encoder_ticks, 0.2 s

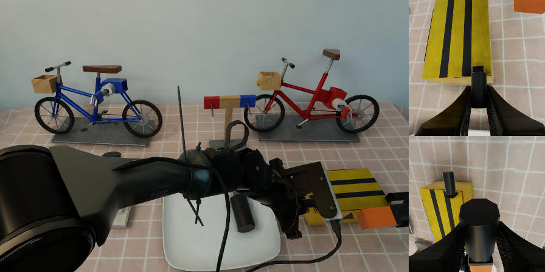R joints -21 69 -41 15 56 58, 224 -331 136, 27 12 -95, -96 -6 -28, 36. L joints -52 120 -82 -45 21 75, 279 -164 70, 20 -63 -75, -98 -6 -21, 16. Camera 15 16 541, 70 1 -72, 0 -100 -2
1809,2829,1577,2219,2685,2709,36,1458,3416,1110,1531,2284,2907,16

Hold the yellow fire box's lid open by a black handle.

1809,2829,1577,2219,2685,2709,0,1470,3394,1073,1616,2330,2825,0
